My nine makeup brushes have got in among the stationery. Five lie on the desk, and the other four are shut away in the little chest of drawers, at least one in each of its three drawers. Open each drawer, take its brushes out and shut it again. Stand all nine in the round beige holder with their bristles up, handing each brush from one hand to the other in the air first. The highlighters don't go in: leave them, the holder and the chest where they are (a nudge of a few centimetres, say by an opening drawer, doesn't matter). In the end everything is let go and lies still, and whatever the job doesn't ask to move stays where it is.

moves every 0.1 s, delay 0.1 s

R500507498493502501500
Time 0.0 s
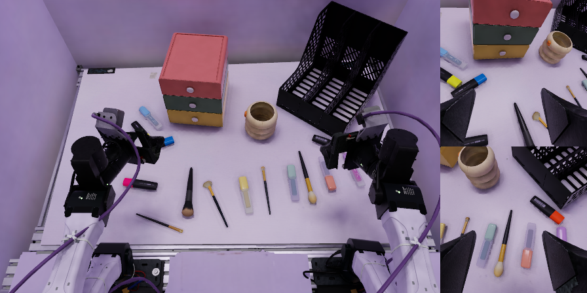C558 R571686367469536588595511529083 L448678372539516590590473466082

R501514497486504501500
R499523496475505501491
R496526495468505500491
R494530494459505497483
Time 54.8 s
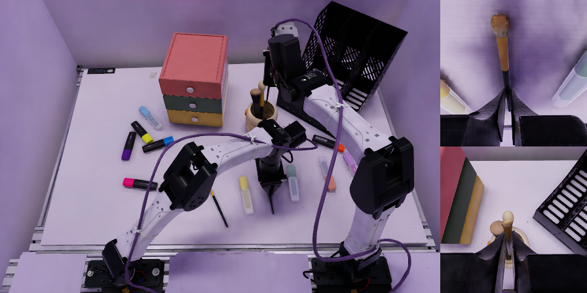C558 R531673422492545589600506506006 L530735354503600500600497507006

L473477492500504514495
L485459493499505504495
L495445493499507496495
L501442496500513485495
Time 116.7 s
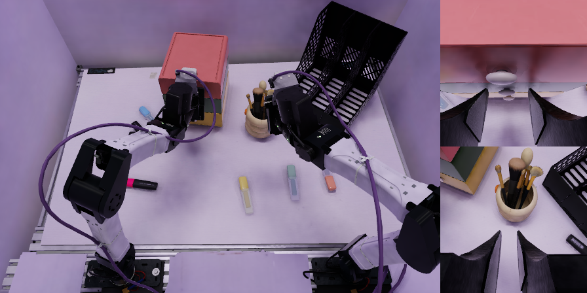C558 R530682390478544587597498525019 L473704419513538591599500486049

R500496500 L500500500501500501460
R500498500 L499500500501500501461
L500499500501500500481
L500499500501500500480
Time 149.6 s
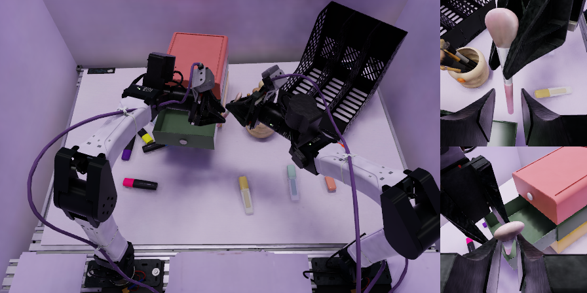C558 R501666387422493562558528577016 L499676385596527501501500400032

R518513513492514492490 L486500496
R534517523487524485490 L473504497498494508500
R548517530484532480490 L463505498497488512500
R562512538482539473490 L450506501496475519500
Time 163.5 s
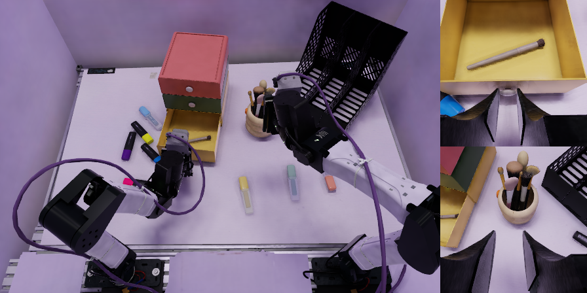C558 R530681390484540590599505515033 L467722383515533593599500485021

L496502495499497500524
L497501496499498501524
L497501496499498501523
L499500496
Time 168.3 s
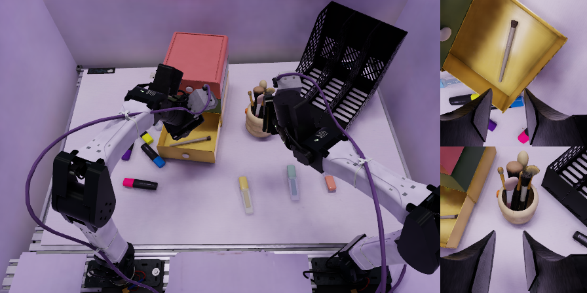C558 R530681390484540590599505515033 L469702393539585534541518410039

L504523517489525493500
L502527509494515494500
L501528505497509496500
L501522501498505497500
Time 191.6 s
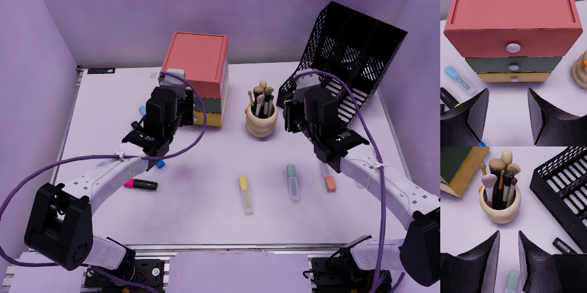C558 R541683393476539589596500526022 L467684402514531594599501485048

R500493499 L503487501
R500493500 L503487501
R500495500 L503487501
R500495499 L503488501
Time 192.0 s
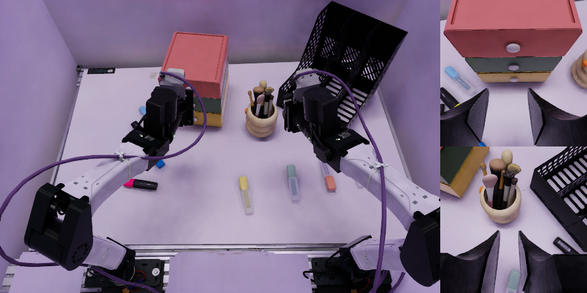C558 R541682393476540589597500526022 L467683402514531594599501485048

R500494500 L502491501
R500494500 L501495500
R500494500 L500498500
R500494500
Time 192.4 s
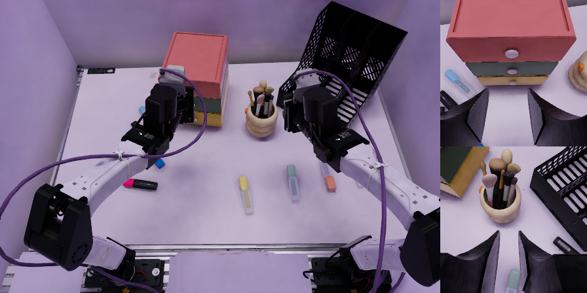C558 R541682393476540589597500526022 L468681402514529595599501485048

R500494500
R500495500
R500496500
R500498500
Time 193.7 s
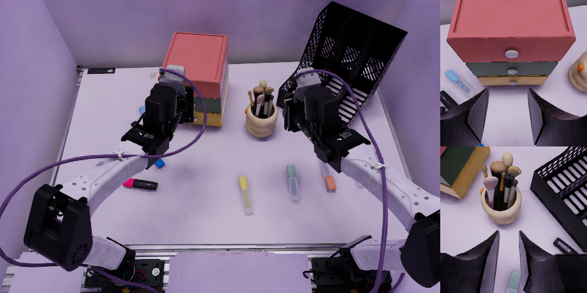C558 R540680393474538589596502527025 L468680402514529595599501485048

R464517530513468502509
R468534535512466500516
R469542534512465498510
R473534531511471499512
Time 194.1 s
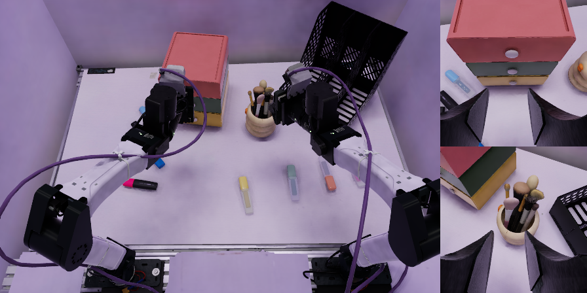C558 R532685402452529583587503550041 L468680402514529595599501485048

R478525528510478499505
R481514523508487499500
R485504522506494499500
R488501520505498499500
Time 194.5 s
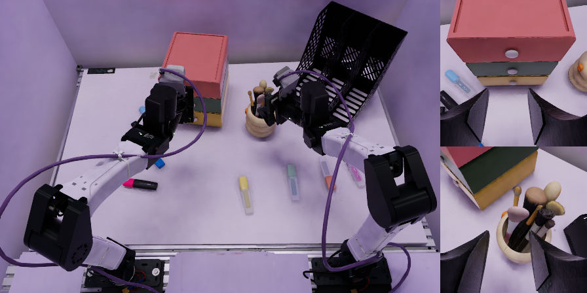C558 R527695410438526574577502564049 L468680402514529595599501485048

R489505518503499498500
R491511514
R491514509
R494513505
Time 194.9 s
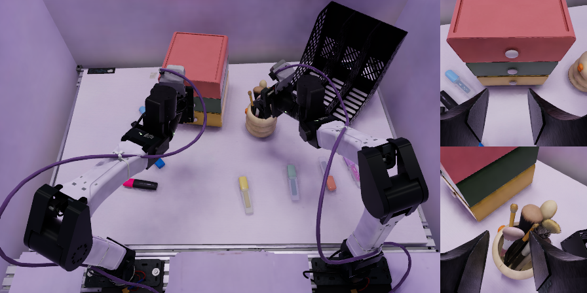C558 R524693415437524574576501565049 L468680402514529595599501485048

R496510504
R498509503500499498500
R499510502499500498500
R499511501
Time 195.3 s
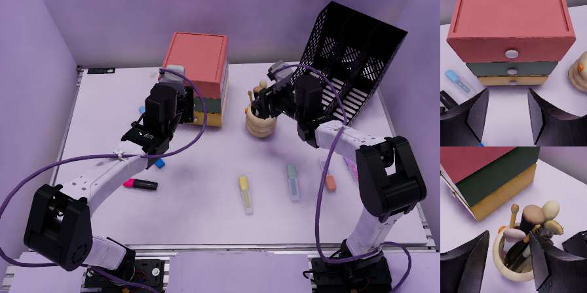C558 R523694415437524574576501565049 L468680402514529595599501485048

R499512501
R499512501
R499512501
R499512501
R498512500
R499511500
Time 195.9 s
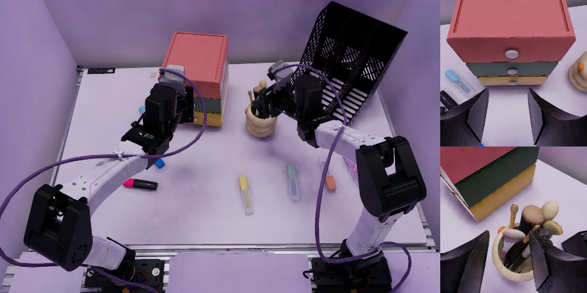C558 R523694415437524574576501565049 L468680402514529595599501485048

R499509500
R499506500
R499506500
R499506500
R499506500
R499506500
R499506500
R499506500
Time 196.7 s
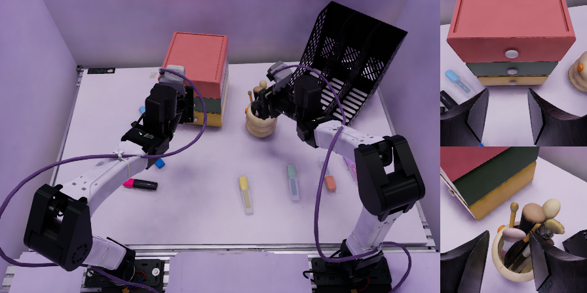C558 R523695415437525574576501565049 L468680402514529595599501485048

R499504500
hold
hold
hold
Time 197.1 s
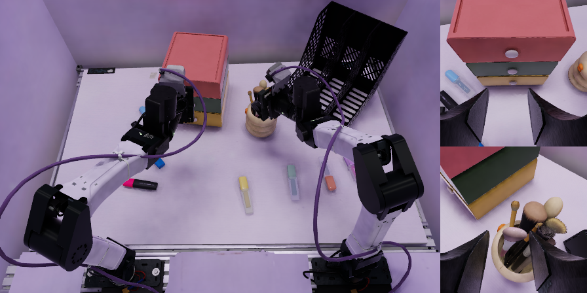C558 R523697415437526573576500565049 L468680402514529595599501485048

R501500499
R501501499
R499502496
R498503494500501500500
R496502492
R495502491501501501500
R495500491
R496497491
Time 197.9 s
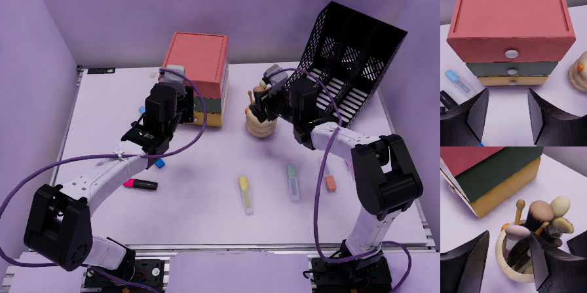C558 R521698414438527573576500565049 L468680402514529595599501485048

R497495492
R498494493501500502500
R500493495
R501493495
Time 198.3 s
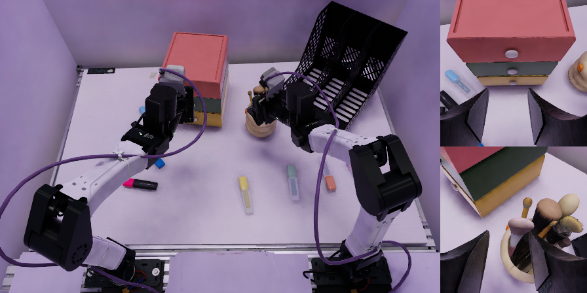C558 R520699413438527573576499565049 L468680402514529595599501485048

R501494496
R500495497
R500495497
R500495497
R500495497
R500496496
R500496496
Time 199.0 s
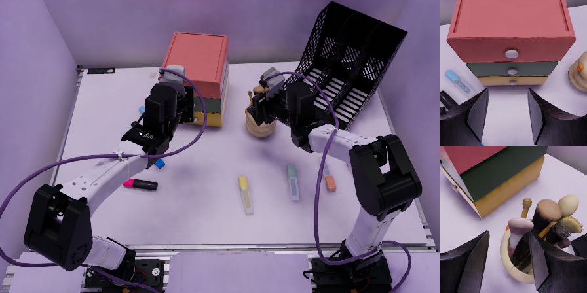C558 R520699413438527574576499565049 L468680402514529595599501485048

R500496496
R500496496
R500496496
R500496496
R500496496
R500496497
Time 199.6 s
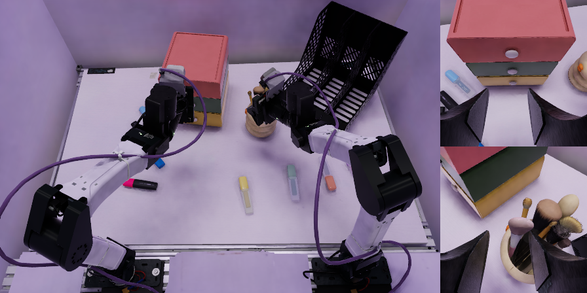C558 R520699413438526574576499565049 L468680402514529595599501485048

R501494498
R501492499
R501492499
R501493500
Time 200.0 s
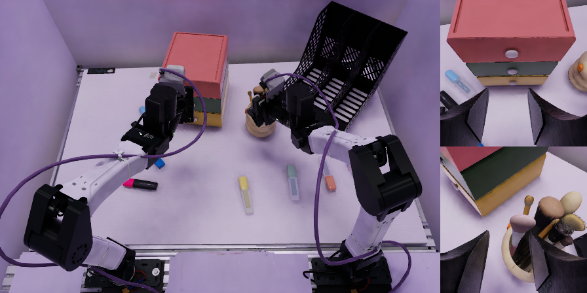C558 R519700412438527573576500565049 L468680402514529595599501485048

R501494500
R501494500
R501494500
R502495502500503500500
R503498507500510500500
R504500512500516501500
R504500513500518501500
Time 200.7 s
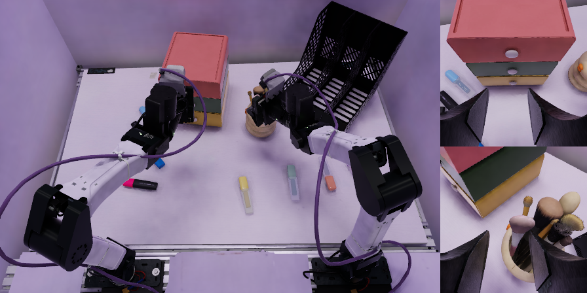C558 R519699412440527575578499563049 L468680402514529595599501485048

R505500512500514501500
R506500510500510501500
R506501509500506501500
R504501507500504501500
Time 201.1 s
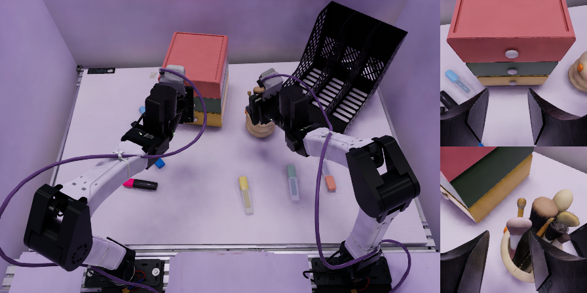C558 R520699414448526582584500554049 L468680402514529595599501485048

R503502506
R502503506
R502503505
R502504505
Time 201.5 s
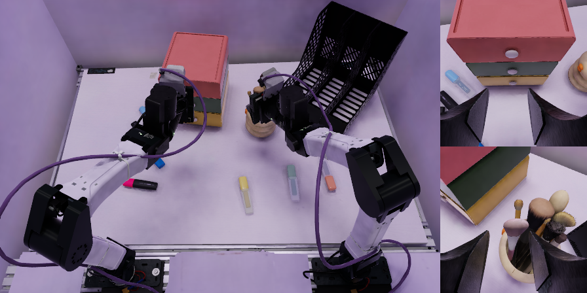C558 R520698414449525583585500552049 L468680402514529595599501485048

R502504505
R502504505
R502504505
R502504505
R502504505
R502504505
R502504505499501500460
R502504505499501500460
R502503504499501500462
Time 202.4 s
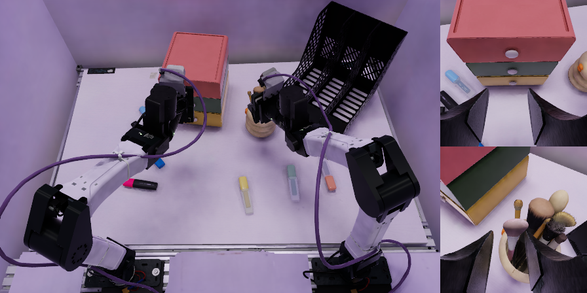C558 R520699414450525583585500552025 L468680402514529595599501485048

R501501504500501500489
R501501504
R502501504
R501501504
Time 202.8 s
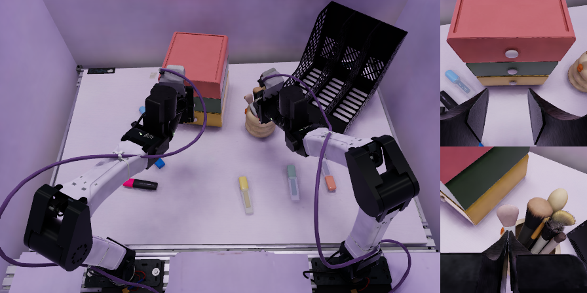C558 R520699415450525583586500552000 L468680402514529595599501485048

R501501504
R502501505501501500500
R502501507502501501500
R502501507503501502500
R502501506504501503500
R502503504504501503500
R503506501503501503500
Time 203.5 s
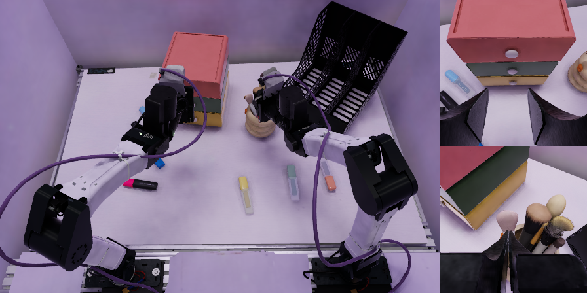C558 R520698416450521584586500552000 L468680402514529595599501485048

R504510500
R504511500
R503511501
R503511501
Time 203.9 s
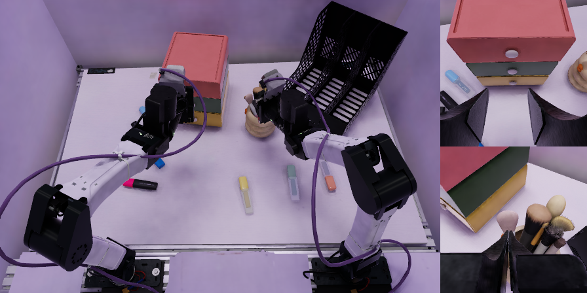C558 R520698416449518584586500551000 L468680402514529595599501485048

R504513501
R504515500
R504517500
R504518499
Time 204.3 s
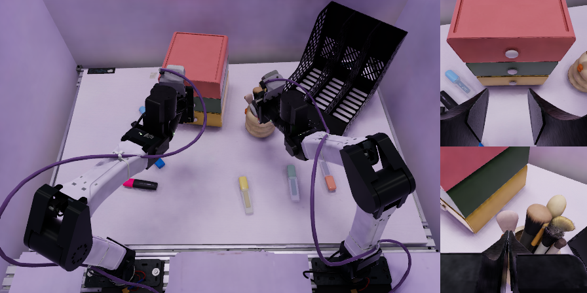C558 R519699416449517585586500551000 L468680402514529595599501485048

R504518499
R504517499
R504514500
R504513500
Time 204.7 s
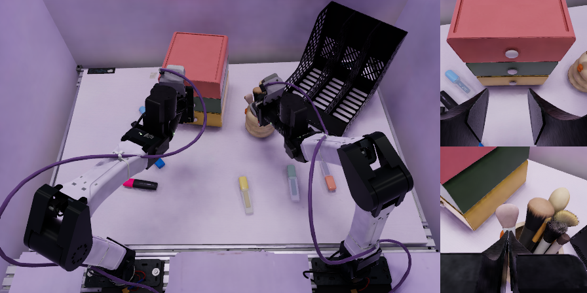C558 R520701415449517584586501551000 L468680402514529595599501485048

R504511500
R504511500
R504507500
R503504499499500499500
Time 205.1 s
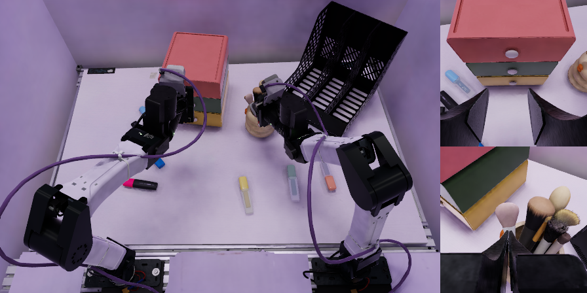C558 R520702415449517585586500551000 L468680402514529595599501485048

R503504499
R504504499
R504504499
R504504499
R503504499
R503504499
R503504498
R502504498
R503504498
R502504498
R503504499
R502504499
R503504499
R502504498
R502504499
R502504498
R502504499499500499532
R502504499499500499532
R502503499499500499527
R503503499
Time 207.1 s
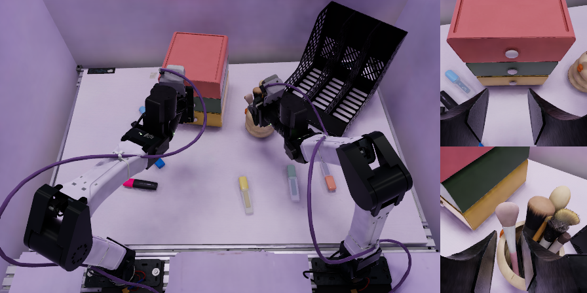C558 R520702415449517585586500551031 L468680402514529595599501485048

R503504499
R503504499
R502503499
R502504499
R502503499
R502503499
R502503499
R502503499
R503504499
R502504499
R501503498
R501503499
R501503499
R501503499
R501503499
R501503499
R501503499
R501502499
R501502499
R501502499
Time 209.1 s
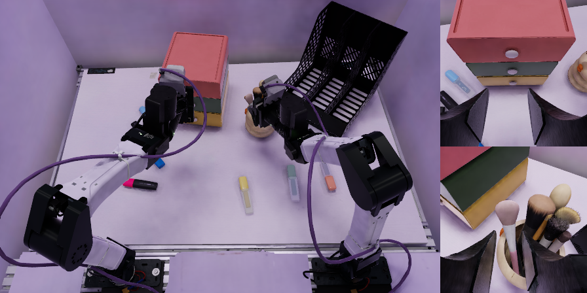C558 R520702415449517584586501551032 L468680402514529595599501485048

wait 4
R503497496499500499500
R506494491
R513493481496501497500
R519489474495502497500
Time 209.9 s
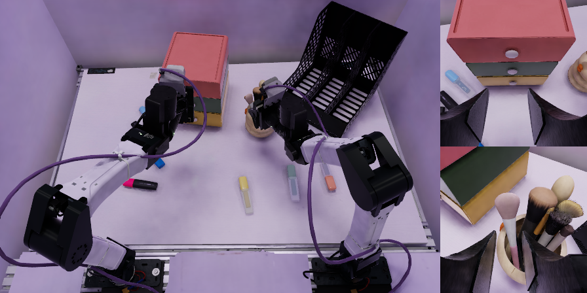C558 R521705413450521584586501551032 L468680402514529595599501485048

R527482466492505495509
R532479460489507493509
R532470458488509493513
R530463458488509493508
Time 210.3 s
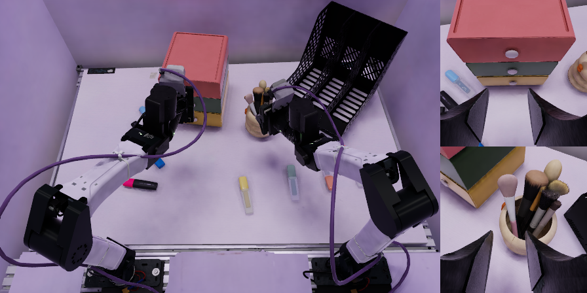C558 R527698403453527584587501549041 L468680402514529595599501485048

R521465469492507495508
R513466480497505498500
R505479491498503499500
R501491495
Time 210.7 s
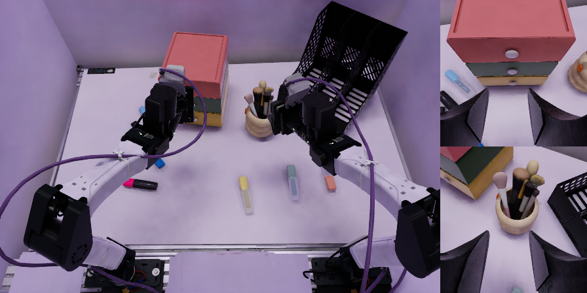C558 R534686395459532585590499543049 L468680402514529595599501485048

R497498498498500500500
R495499500
R494496501
R494496501
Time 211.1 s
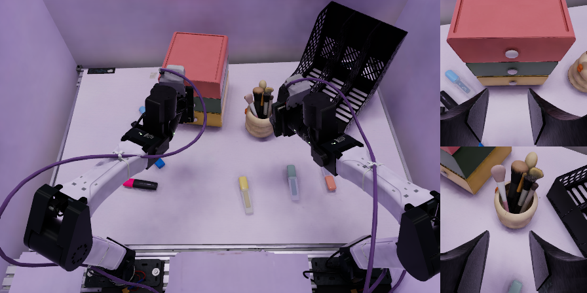C558 R535687393460536585590499543049 L468680402514529595599501485048

R494496501
R494496501
R495496502
R495496502
R495496502
R496496502
R496496502
R496496502
R496496502
R496496502
R497496502
R498496503
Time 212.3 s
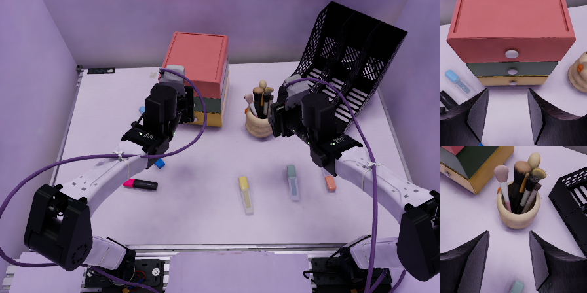C558 R534686393460535584590499543049 L468680402514529595599501485048

R499497503
R500498503
R500498502
R499498502
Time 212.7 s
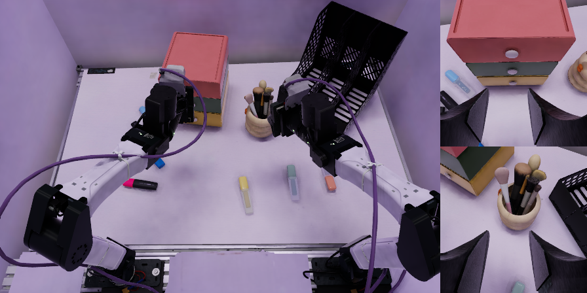C558 R534686393460534585590500543049 L468680402514529595599501485048

R500498502
R500498502
R500498502
R499498502
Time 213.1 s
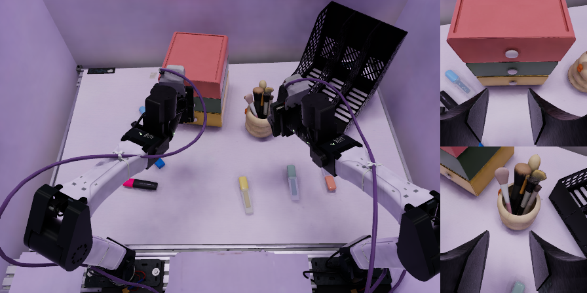C558 R534686393460534585590500543049 L468680402514529595599501485048

R500498502
R500498502
R499498502
R499498502
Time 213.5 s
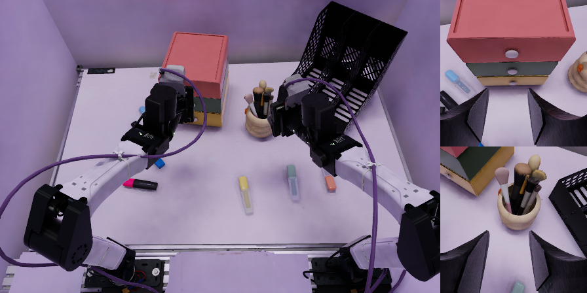C558 R534686393460534585590500543049 L468680402514529595599501485048

R500498502
R500498502
R499498502
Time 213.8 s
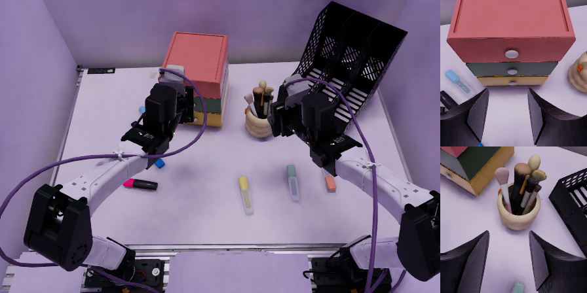C558 R534686393460534585590500543049 L468680402514529595599501485048

R499498502
R499498502
R500498502
R499498502
R499498502
R500498502
done
